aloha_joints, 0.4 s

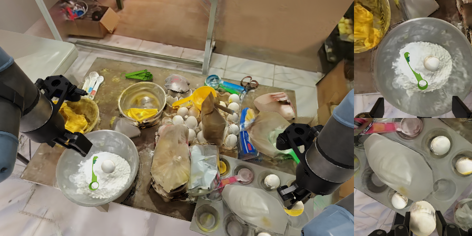R joints -59 -69 -123 -86 91 9, 318 -265 195, -14 -6 -99, 37 -93 0, 35. L joints -71 -72 -120 -75 88 32, 395 289 223, 7 -2 -100, -23 -97 0, 88. Camera 158 2 741, 56 4 -83, 8 -100 0
[-1.238, -1.254, -2.095, -1.304, 1.535, 0.555, 1.00, -1.031, -1.211, -2.148, -1.499, 1.593, 0.155, 0.40]

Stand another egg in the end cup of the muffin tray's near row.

[-1.238, -1.254, -2.095, -1.304, 1.535, 0.555, 1.00, -1.070, -1.044, -2.500, -1.312, 1.596, 0.124, 0.00]
